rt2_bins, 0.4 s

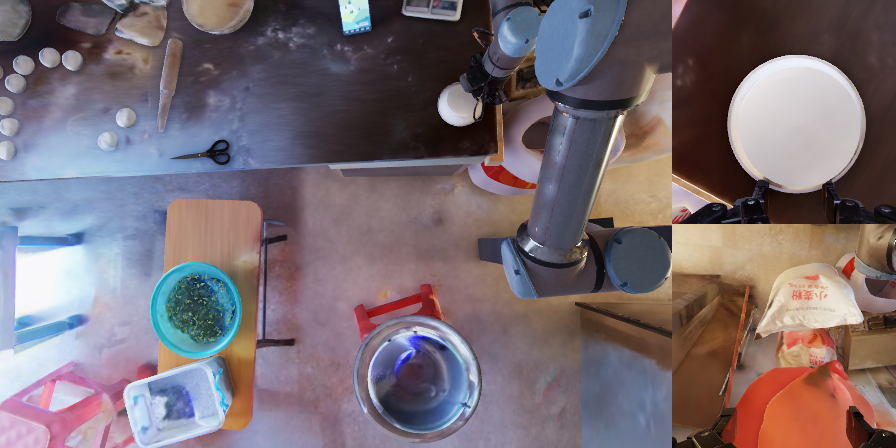R 257 -436 689, 47 1 -88, 0 100 1, 87. L 441 347 22, -1 0 -100, 91 41 -1, 45. Camera 72 640 1092, 5 11 -99, -8 -99 -11

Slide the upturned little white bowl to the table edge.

0 128 128 128 128 128 128 0 120 145 129 128 128 128 124
